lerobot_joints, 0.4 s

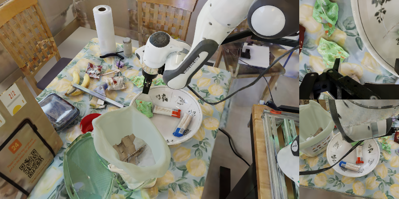R joints -25 41 -1 -109 -33 166 2, 615 -295 99, 19 -26 -95, -2 96 -27, 89. Camera 441 465 902, 13 -63 -76, -98 -21 0
{"j1.pos": -25.5, "j2.pos": 40.8, "j3.pos": -0.9, "j4.pos": -109.3, "j5.pos": -33.0, "j6.pos": 166.0, "j7.pos": 1.7, "grip.pos": 100}

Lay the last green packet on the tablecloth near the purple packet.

{"j1.pos": -15.8, "j2.pos": 36.4, "j3.pos": -6.2, "j4.pos": -118.0, "j5.pos": -41.4, "j6.pos": 171.2, "j7.pos": 6.6, "grip.pos": 100}
